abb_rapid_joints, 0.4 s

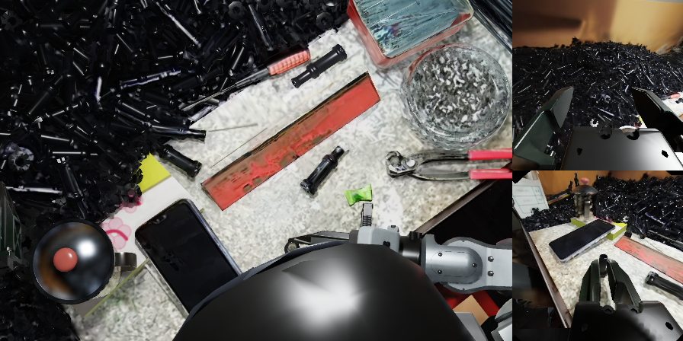R joints -5 -47 63 10 14 -45 -1, 129 -44 32, 52 82 -24, 85 -53 0, 9. L joints -14 23 39 -52 -19 76 -35, 287 219 195, 92 -23 -31, -23 -97 4, 82. Camera 114 14 725, 16 -8 -98, -44 -90 0
T_ROB_R: MoveAbsJ [-5.4,-46.7,63.0,10.1,13.7,-44.7,-1.2], vmax, fine, tool0;
T_ROB_R: g_MoveTo 9.5;
T_ROB_L: MoveAbsJ [-14.4,22.6,39.3,-51.6,-18.8,76.3,-35.1], vmax, fine, tool0;
T_ROB_L: g_MoveTo 81.8;

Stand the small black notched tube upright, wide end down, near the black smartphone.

T_ROB_R: MoveAbsJ [-5.4,-46.9,63.5,9.6,13.9,-44.7,-0.8], vmax, fine, tool0;
T_ROB_R: g_MoveTo 0.0;
